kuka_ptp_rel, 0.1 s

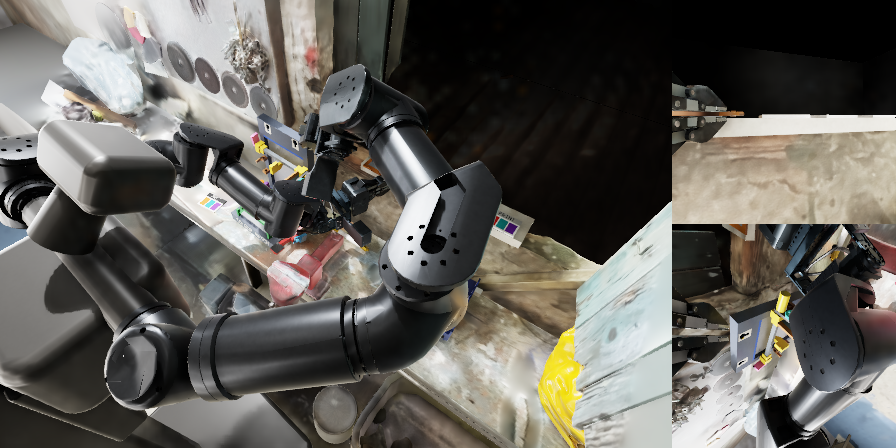R joints 61 -135 -77 -102 34 -45 16, 456 -8 337, 27 69 -68, -63 66 42, 7. L joints -69 5 -99 -86 0 63 26, 609 -125 178, 94 -34 3, 3 1 -100, 5. Camera 12 -461 824, 48 41 -77, 65 -76 0

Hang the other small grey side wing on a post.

R: GRIP(6.2)
L: PTP_REL {A1 -0.37, A2 0.03, A3 0.12, A4 -0.15, A5 0.05, A6 0.01, A7 -0.09}
L: GRIP(0.0)
